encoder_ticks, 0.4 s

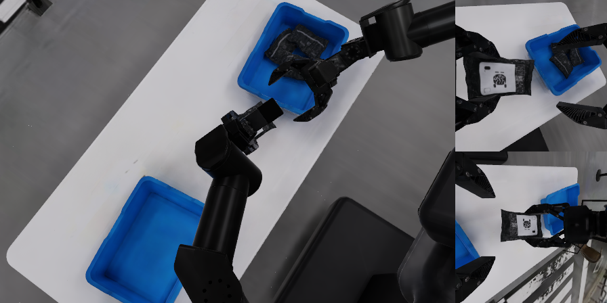R joints -47 -74 68 -122 -39 24 19, 438 -167 211, 41 59 -69, 91 -34 24, 104. L joints -84 23 -101 -91 28 31 -39, 480 -69 179, 8 -44 -89, -91 33 -24, 64. Camera 294 275 1298, 16 -23 -96, -83 -56 0
1514,1202,2824,661,1604,2323,2264,104,1098,2315,904,1015,2372,2404,1603,64

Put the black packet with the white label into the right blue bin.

1513,1239,2829,678,1615,2337,2257,104,1097,2314,903,1017,2370,2404,1603,24
